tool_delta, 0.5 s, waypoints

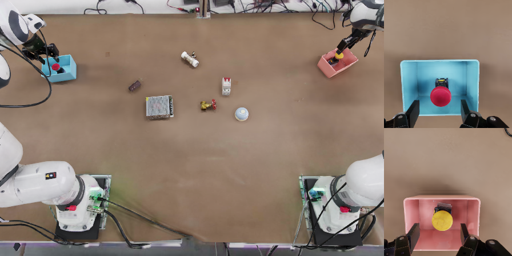R 705 911 713, 1 100 -1, 88 0 48, 61. L -686 911 664, 0 100 0, 99 0 16, 60. Camera 1031, -2 94 33, 100 2 0

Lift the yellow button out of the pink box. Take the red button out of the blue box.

R500501545501502500499 L499498542500500500501
